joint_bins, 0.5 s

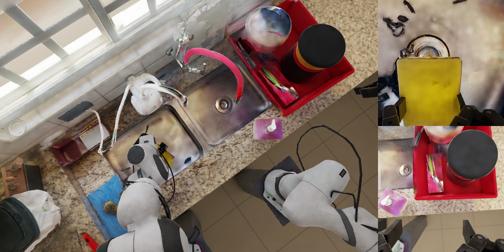R joints 9 -67 -41 -130 -34 88 -17, 201 -591 462, 26 -2 -97, -9 -100 0, 88. L joints -12 28 -8 -138 -18 165 -20, 438 106 -36, -6 -13 -99, 30 -95 11, 70. Camera 318 16 1214, 13 -9 -99, -58 -82 0

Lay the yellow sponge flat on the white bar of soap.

128 128 128 128 128 128 128 254 160 97 119 105 83 124 120 88
